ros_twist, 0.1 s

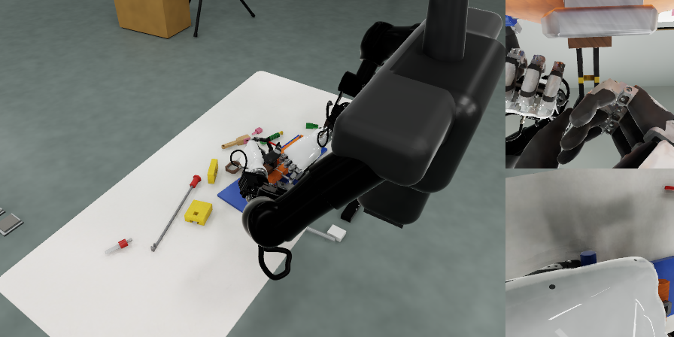R 288 -8 22, -4 33 -94, 21 93 31, 18, tips -36 126 220, -31 161 204, -40 120 158, -60 125 150, -80 130 142. L 373 -16 128, -7 -100 4, 100 -7 4, 39, tips 36 117 224, 31 172 207, 41 123 159, 61 128 151, 82 134 144. Camera -118 796 841, 43 -62 -65, -82 -57 0

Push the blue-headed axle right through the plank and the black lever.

right_twist: {linear: {x: -0.010, y: 0.008, z: 0.000}, angular: {x: 0.00, y: 0.00, z: 0.00}}
right_gripper: {position: 0.024}
right_thumb: {thumb_x: 0.000, thumb_y: 0.000, thumb_z: 0.000}
right_index: {index_x: 0.000, index_y: 0.000, index_z: 0.000}
right_middle: {middle_x: 0.000, middle_y: 0.000, middle_z: 0.000}
right_ring: {ring_x: 0.000, ring_y: 0.000, ring_z: 0.000}
right_little: {little_x: 0.000, little_y: 0.000, little_z: 0.000}
left_twist: {linear: {x: -0.003, y: -0.002, z: -0.002}, angular: {x: 0.00, y: 0.00, z: 0.00}}
left_gripper: {position: 0.000}
left_thumb: {thumb_x: 0.000, thumb_y: 0.000, thumb_z: 0.000}
left_index: {index_x: 0.000, index_y: 0.000, index_z: 0.000}
left_middle: {middle_x: 0.000, middle_y: 0.000, middle_z: 0.000}
left_ring: {ring_x: 0.000, ring_y: 0.000, ring_z: 0.000}
left_little: {little_x: 0.000, little_y: 0.000, little_z: 0.000}
